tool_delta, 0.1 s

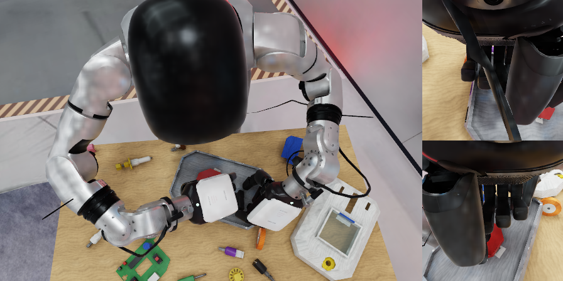R -1 645 160, -14 90 41, 95 1 32, 39, tips 6 81 206, -10 173 199, -14 78 131, -32 80 122, -51 87 115. L 84 654 143, -55 54 64, 51 -39 77, 5, tips -58 -107 197, -68 -152 184, -50 -79 119, -66 -79 108, -83 -84 96. Camera 895, 0 92 40, 100 0 0

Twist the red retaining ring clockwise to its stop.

R498496508499501509497t500500500r500500500 L495503504499500497499t500500500i500499500l500500500
